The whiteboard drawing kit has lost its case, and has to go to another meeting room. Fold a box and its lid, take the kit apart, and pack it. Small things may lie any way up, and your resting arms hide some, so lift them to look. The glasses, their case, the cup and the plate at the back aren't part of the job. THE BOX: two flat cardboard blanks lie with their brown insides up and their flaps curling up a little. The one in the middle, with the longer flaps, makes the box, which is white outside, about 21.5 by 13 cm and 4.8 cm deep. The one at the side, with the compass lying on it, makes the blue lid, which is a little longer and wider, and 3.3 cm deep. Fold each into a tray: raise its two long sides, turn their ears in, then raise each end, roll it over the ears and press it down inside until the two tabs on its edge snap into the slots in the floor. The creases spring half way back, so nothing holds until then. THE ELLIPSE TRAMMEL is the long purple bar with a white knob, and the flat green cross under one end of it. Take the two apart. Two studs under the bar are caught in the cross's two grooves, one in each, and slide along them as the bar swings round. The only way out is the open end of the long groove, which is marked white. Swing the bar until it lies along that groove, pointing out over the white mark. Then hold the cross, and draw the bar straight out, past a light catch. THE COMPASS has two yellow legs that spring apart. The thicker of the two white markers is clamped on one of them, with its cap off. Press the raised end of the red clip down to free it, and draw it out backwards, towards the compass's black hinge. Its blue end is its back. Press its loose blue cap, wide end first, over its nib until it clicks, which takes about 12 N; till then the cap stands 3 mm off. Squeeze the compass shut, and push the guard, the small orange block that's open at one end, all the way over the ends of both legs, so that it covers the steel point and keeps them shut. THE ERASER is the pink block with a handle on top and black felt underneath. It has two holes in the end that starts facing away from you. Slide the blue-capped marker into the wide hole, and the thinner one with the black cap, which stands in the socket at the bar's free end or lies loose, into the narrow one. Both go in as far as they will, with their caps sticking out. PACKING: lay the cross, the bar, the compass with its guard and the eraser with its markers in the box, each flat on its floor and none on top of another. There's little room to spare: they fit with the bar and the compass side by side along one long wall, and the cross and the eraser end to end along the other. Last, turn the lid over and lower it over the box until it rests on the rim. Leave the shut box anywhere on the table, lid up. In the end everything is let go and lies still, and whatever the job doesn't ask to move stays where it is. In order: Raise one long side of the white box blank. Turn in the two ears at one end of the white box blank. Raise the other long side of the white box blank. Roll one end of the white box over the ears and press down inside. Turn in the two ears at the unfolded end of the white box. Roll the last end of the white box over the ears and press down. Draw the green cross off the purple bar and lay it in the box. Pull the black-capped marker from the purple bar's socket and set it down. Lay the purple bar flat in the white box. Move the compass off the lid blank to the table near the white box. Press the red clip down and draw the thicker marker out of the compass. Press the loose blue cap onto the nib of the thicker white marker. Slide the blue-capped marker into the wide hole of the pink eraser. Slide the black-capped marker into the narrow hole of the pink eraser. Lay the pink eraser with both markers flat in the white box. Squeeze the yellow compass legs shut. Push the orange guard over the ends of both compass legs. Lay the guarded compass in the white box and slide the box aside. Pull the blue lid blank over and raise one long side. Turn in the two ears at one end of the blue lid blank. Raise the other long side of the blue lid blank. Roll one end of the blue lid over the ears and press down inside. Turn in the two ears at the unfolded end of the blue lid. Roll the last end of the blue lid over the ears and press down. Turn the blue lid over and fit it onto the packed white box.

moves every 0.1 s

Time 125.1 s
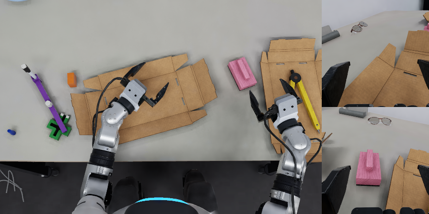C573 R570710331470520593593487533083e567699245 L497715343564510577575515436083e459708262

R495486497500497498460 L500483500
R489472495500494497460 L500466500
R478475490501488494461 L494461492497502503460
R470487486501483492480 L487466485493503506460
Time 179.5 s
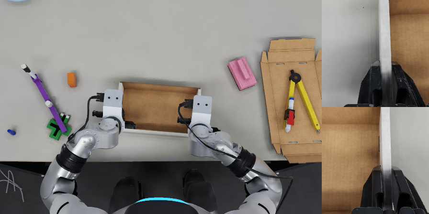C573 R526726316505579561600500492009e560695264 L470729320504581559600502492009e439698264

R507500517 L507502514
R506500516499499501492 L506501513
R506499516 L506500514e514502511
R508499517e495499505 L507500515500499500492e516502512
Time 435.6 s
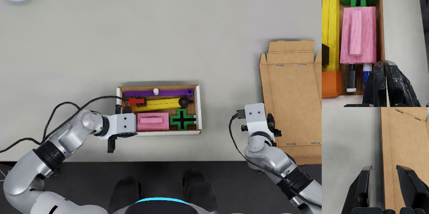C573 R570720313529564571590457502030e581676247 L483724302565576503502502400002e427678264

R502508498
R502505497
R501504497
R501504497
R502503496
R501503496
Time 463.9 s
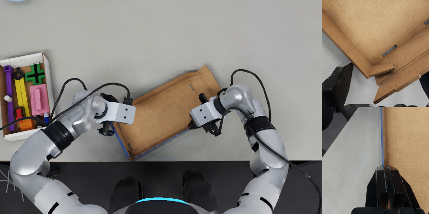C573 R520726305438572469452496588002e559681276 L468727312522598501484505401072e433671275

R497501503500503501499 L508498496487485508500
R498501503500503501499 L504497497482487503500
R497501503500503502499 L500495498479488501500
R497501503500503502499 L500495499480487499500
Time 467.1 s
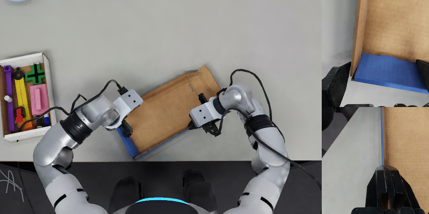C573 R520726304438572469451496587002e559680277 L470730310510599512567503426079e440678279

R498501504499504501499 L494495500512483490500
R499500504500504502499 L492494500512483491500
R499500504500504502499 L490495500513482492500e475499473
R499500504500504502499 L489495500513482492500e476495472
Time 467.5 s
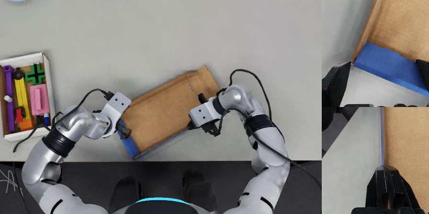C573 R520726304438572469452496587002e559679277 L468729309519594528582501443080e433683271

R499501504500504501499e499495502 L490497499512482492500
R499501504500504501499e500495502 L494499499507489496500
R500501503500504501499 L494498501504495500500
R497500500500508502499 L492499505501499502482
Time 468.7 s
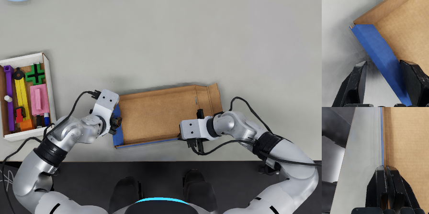C573 R511727297430571493487497599002e571673269 L465730314522588543591498458040e429684265

R491501495498513501499 L493500505505492502500e501511494
R492501496498513501499 L494499505506490501500e503513493
R494501496498511501499 L494498505505491501500
R494501497498510500498 L493496505506490501486
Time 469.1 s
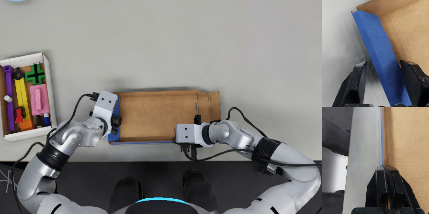C573 R508727295429571501498497600002e572673268 L465731315518586548594499466036e430688263

R495501498498510500499 L494497504506488501486
R496501498498509500499 L493497504506488501493
R497501499498508500499 L493497503506485501500
R497501499498508500499 L495497502507482501500
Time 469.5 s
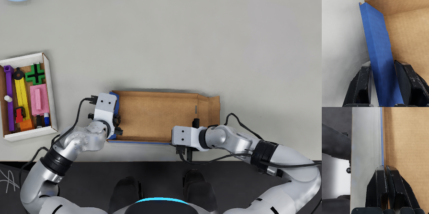C573 R506727294429571505505498600002e572673268 L465732316511583555598499481027e431691261

R498501500498507500499 L497497501505486501493e509517493
R499501500498506500499 L499497501503493501493e508513496
R499501502499505500499 L498497501502498502500
R500501502499504500499 L498497501
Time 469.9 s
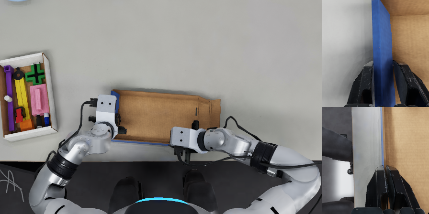C573 R506727293429571506508500600002e572673268 L465731316505582558600501490022e434695260

R500501502500503500499 L498498500502500501478
R500501503500503500499 L498498500501500501479
R501501503500503500499 L501498500501501500490
R501501503 L503498499501501499492
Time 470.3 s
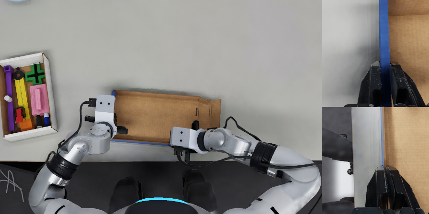C573 R506727293430571506508500600002e572673268 L464731316503581558600503491008e433696259

R500501503 L503498500501501499492
R500501503 L503498500501501499492
R500501503 L503498499
R501501503 L503498499
R501501503 L503498500
R500501503 L503498500
R500501502 L503498499
R501501503 L503498499
R500501503 L503498500
R500501503 L503498500
R501501503 L503498499
R501501503 L503498499
R500501503 L503498500
R500501503 L503498500
R501501503 L503498499
R501501503 L503498499
R500501503 L503498500
R500501503 L503498500
R501501503 L503498499
R501501503 L503498499
R500501503 L503498500
R501501503 L503498500
R501501503 L503498499
R500501503 L503498499
R500501503 L503498500
R501501503 L503498499
R501501503 L503498499
R500501503499503500521 L503498500
R500501503499503500521 L503498500
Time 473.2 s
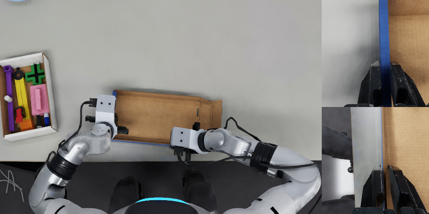C573 R507728293431572506510501600014e572674268 L465731316505581558600501490008e434696259

R498498503500502502513
R497496503501502503500 L498498500
R496496503501501503500 L498498500
R497495504501501502500 L498498500
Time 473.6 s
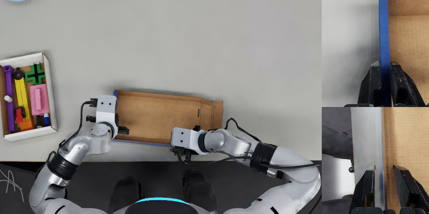C573 R507728292431572506510501599021e572674267 L465731316505581558599501490008e434696259

R497495504 L498499500
R497482504502502502500 L498499500
R497469504502502502500 L498499500
R504468515501503500500 L498499500
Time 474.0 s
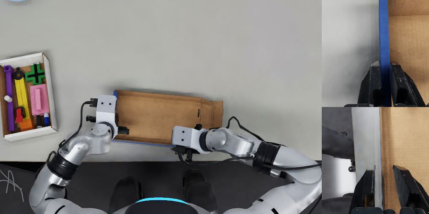C573 R508723293432573507511500599021e573671267 L465731316506581558599501490008e434696259

R512476526500505497500 L497499500
R511487524499505498500 L498499500
R514492527500507497500 L498499500
R517494532500507495500 L498499500e504505499
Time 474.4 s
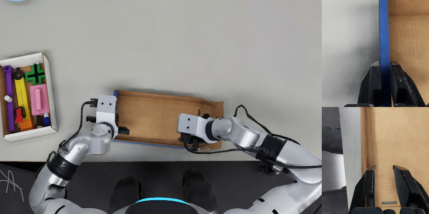C573 R513720300437577508515502599021e572667268 L466731316506581558599500489008e434696259

R517493533501507495500 L498499500e505506499
R519495534501507495500 L497500501
R521496536500507494500 L496500501
R518496534501507494500 L497501501
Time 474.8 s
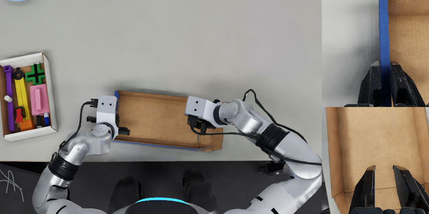C573 R521720310445583510522503597021e570666271 L466731316507581558599499489008e435697259

R520496535501507494500 L497501500
R520495534501507494500 L498501500
R519494534502507495500 L498501500
R512494523502505498500 L498501500
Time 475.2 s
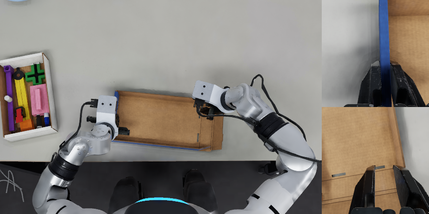C573 R528721319453588512529503596021e566665275 L466731316507581558599499489008e435698259

R509494520502504498479 L498501500e505505499
R507493520503503498479 L498501500e505506499
R507493521503503498492 L497500500
R507493518503503499500 L496501500
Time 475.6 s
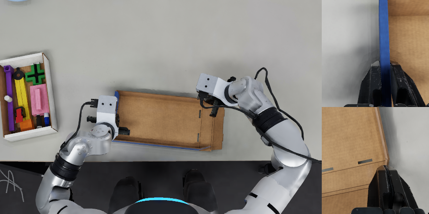C573 R532721323457590512532502595000e564665277 L466731316507581558599499489008e436699258

R504493516503503500500 L497501500
R503493515503503500500 L498501500
R502493514503502500500 L498501500
R502493514503502500500 L498501500
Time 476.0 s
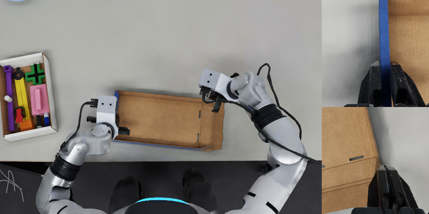C573 R534721326460591513534502594000e562665278 L466731316507581558599499489008e436699258

R502493514503502500500 L498501500
R501493512503502500500 L498501500e505505500
R500493509503501501500 L498501500e505505500
R498493507503501501500 L497500500
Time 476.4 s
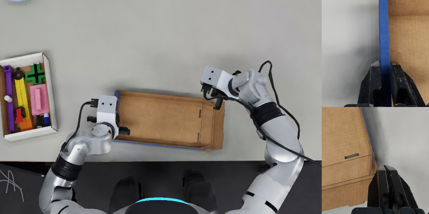C573 R536721327461591513535502594000e561666279 L466731316507581559599499489008e437700258

R496492507503500502500 L497500499
R496493507503500502500
R496493507503500502500
R497493507503501502500
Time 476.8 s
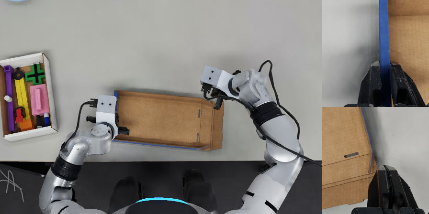C573 R536721327461591513535502594000e561666279 L466731316506581558599500489008e437700258

R497493506503501502500
R496493506503501501500
R496493506503501502500
R497493507503501502500
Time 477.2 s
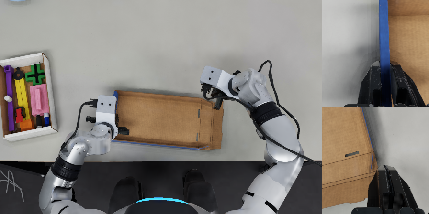C573 R536721327461591512535502594000e561666279 L465731316506581558599500490008e437700258

R497493507503500502500
R497493507503500502500
R496493506503501502500
R496493506503501502500
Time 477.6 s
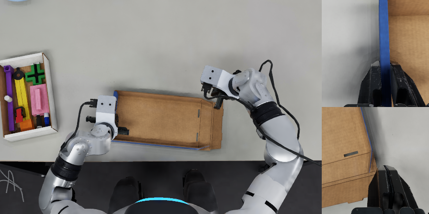C573 R536721327461591512535502594000e561666279 L465731316506581558599500490008e437700258

R496493506503501502500
R497493507503501502500
R497493507503501502500
R497493507503501502500
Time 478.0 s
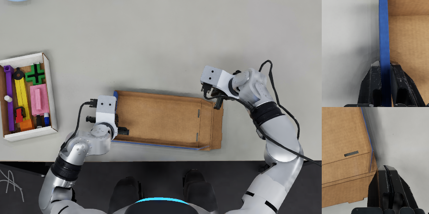C573 R536721327461591512535502594000e561666279 L465731316506581558599500490008e437700258

R496493506503500502500
R495493506504500502500
R496494505503500502500
R496494505503500502500
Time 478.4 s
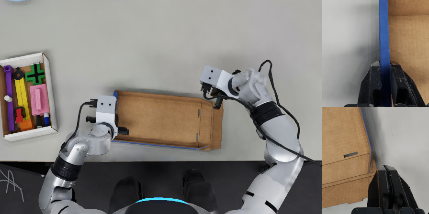C573 R535721327461591513534501594000e561665279 L465731316506581558599500490008e437700258

R497494505
R497494505
R498495505
R498495504
R498496504
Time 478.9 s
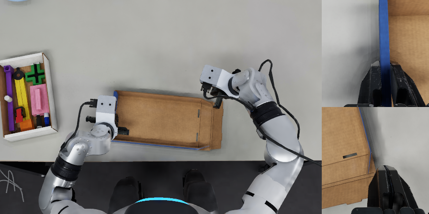C573 R535721328460591514534500594000e561665279 L465731316506581558599500489008e437700258

R498496503
R498496502
R498496502
R498505501501501501500
R498513500
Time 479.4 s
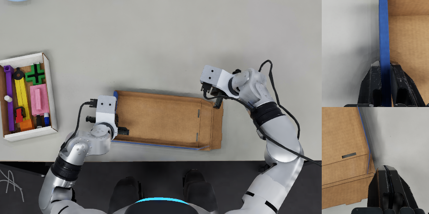C573 R535722328461591514535500594000e561666279 L465731316506581558599500489008e437700258

R497518497
R496518496501501501500
R494511489
R492504483
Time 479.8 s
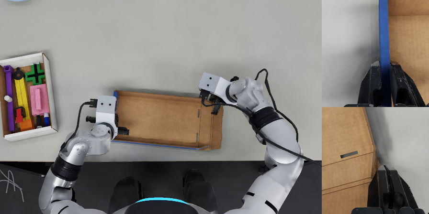C573 R535728325461591515536499593000e563668277 L465731316506581558599500489008e437700258

R488498480
R483495480
R487489474
R494484468
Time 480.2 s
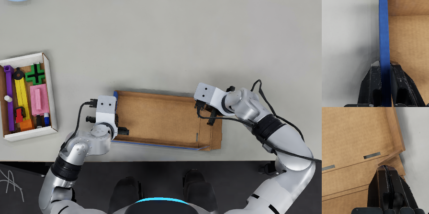C573 R532726317462591516536499593000e568666273 L465731316506581558599500489008e437700258

R497482464
R495483463
R494489460
R494495458
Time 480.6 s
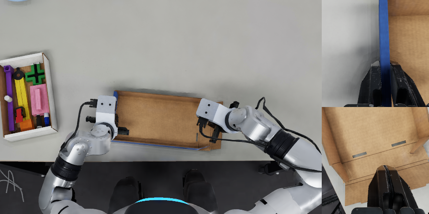C573 R532721304461591516537499593000e574661266 L465731316506581558599500489008e437700258

R494498463
R495499464
R495499462
R496500465
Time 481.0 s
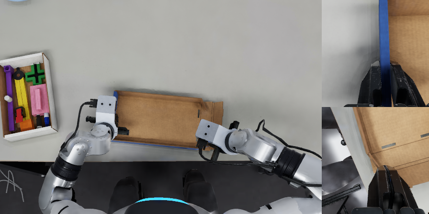C573 R531720293461591516537499593000e577659260 L465731316506581558599500489008e437700258

R495507474e506506488
R497515483e504512494
R498519495
R498518506
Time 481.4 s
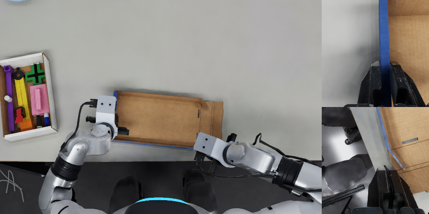C573 R530725286460590515536501593000e579662257 L465731316506581558599500489008e437700258

R498513512
R500507514
R500502514
R501501509
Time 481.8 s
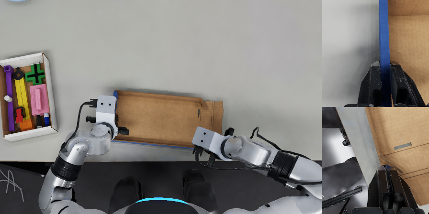C573 R530727291460590515536500593000e578665260 L465731316506581559599500490008e437700258

R499500507
R496500505
R495499506
R495499506
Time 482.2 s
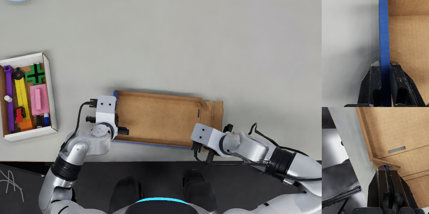C573 R529728293461591515535499594000e577666262 L465731316506581559599500490008e437700258

R495498507
R495498506
R496498504
R498499501
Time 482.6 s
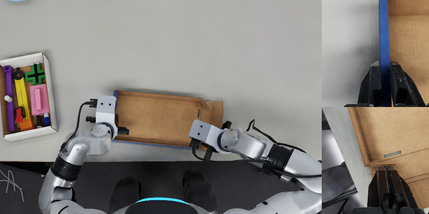C573 R528727295461591515536500593000e576666263 L465731316506581559599500490008e437700258

R498499500
R498498500
R498498500
R498499500
R498499500
R498499500
R498499500
R498499500
R498499500
R498499500
hold
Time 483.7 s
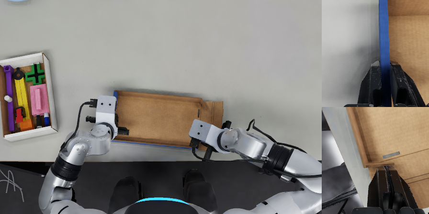C573 R528727295461591516536499593000e576666263 L465731316506581558599500490008e437700258

hold
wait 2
R503500489500492502500
R507500478500484503500
R514501473502479505500
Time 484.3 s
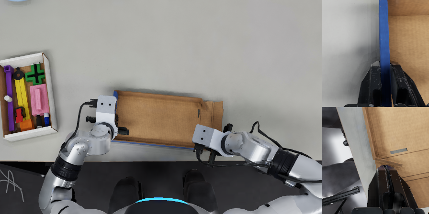C573 R530727291456589512527500596000e578664259 L465731316506581558599500489008e437700258

R517503472502478506500
R525506481502485510500
R532508490502492513500
R533509497502497513500
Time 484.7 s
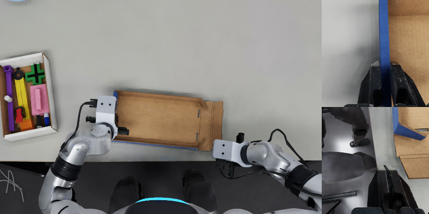C573 R538729284443582507513501599000e581663251 L465731316506581558599500489008e437700258

R523505513502497511500
R515503528502498508500
R509502537501500506500
R506500540501502505500
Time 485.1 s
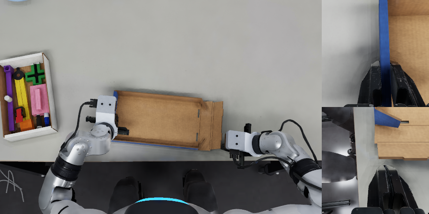C573 R542730293434575506509500600000e580668254 L465731316506581558599500489008e437700258

R499499533500502503500
R494498525
R489498519
R487498517500503499500
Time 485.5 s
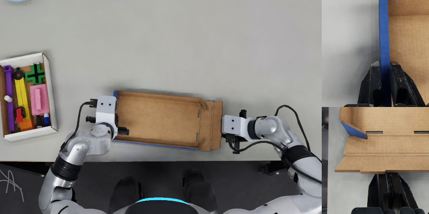C573 R538730301433574506509500600000e577672260 L465731316506581558599500490008e437700258

R486493514500511500500
R487489511500518500500
R486488505499521501500
R487490503499522501500
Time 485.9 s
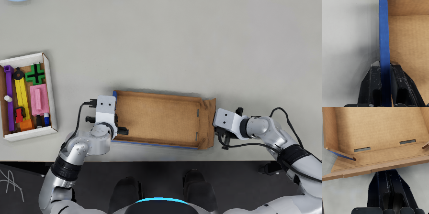C573 R534728305436574520529500596000e577670259 L465731316505581559600501490008e437700258

R489491502499523501500
R490492501498522502500
R493493500493519505525e503502494
R496494500489517508525e501504496
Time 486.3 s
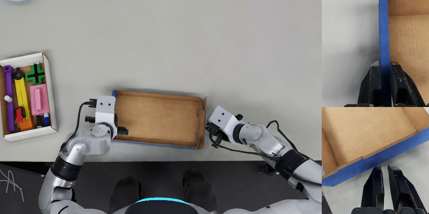C573 R532726306441574533553505584015e579668257 L464731316504581559599502490008e437700258

R498492502487515511517
R498491502486513512500
R500493503485513513500
R500494503485513513500
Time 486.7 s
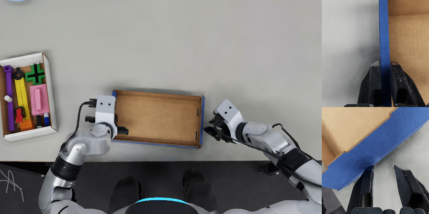C573 R532724306437571531565527571024e579669257 L465731316504581559600502490008e437700258

R500493504485513513500
R500492503485513513500
R501493503485513513500
R501493503485513513500
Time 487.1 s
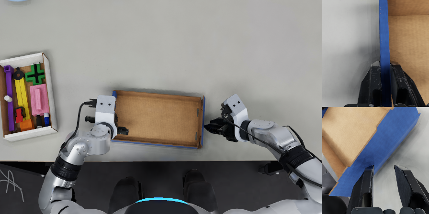C573 R532722307431566529569548554025e578669257 L465731316504581559600502490008e437700258

R500494503487515512509
R499495503489517512509
R496496502493519511505
R495497501497520510500
